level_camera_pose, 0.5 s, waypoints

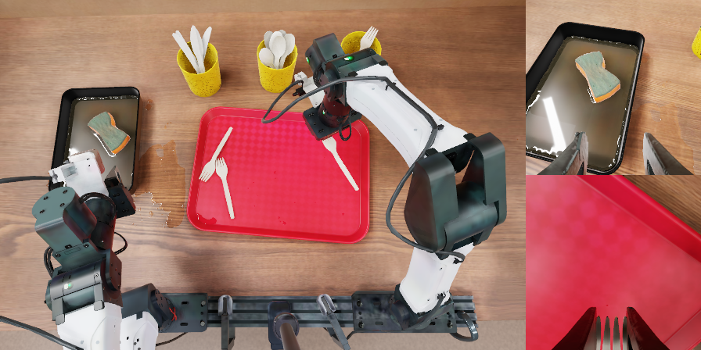R 127 710 321, -2 100 5, 88 0 47, 19. L -297 624 191, -22 54 81, 96 0 26, 37. Camera 790, -1 96 29, 100 1 0
R532678330498600505588500547019 L426656298478554581596500526037

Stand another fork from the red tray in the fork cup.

R540644353475579555591500541000 L426656298478554581596500527036
